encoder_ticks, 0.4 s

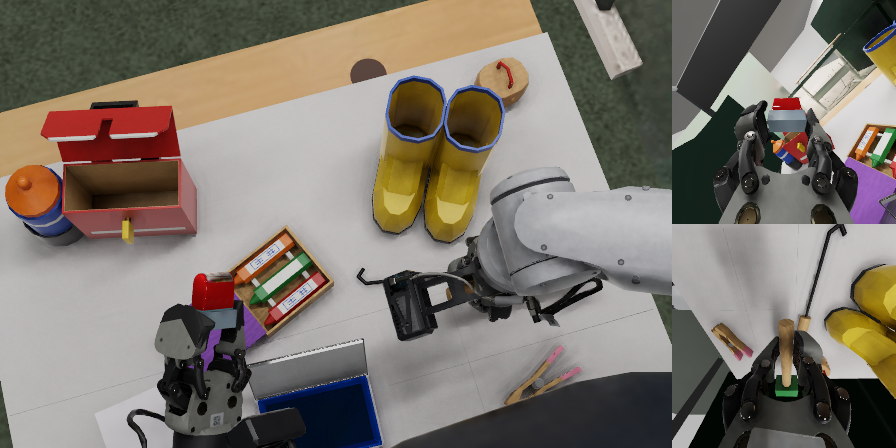R joints -17 -41 -7 -106 -34 -24 64, 333 -167 76, 1 10 -99, 100 -2 1, 18. L joints 107 -74 -65 -97 129 36 24, 360 117 220, 89 -33 32, 1 -68 -74, 48. Camera 193 38 1048, 26 -7 -96, -28 -96 0
1856,1584,1970,844,1655,1776,2776,18,3264,1207,1303,939,3514,2460,2323,48

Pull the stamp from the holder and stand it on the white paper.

1804,1557,1892,830,1509,1769,2769,0,3264,1207,1303,939,3514,2460,2323,5
